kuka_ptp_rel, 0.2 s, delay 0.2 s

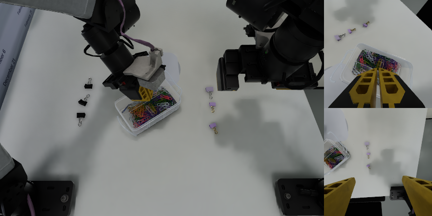R joints 47 77 64 -69 9 46, 184 -147 156, 21 -1 -98, 0 -100 1, 93. L joints -30 109 67 -53 38 92, 218 63 60, -37 -50 -78, -85 53 5, 3. Camera -60 30 513, 48 -1 -88, -1 -100 0

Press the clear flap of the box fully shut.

R: PTP_REL {A1 0.03, A2 0.04, A3 -0.05, A4 0.03, A5 0.10, A6 -0.07}
R: GRIP(94.4)
L: PTP_REL {A1 0.81, A2 -12.94, A3 -7.04, A4 2.40, A5 -6.06, A6 -21.29}
L: GRIP(44.3)
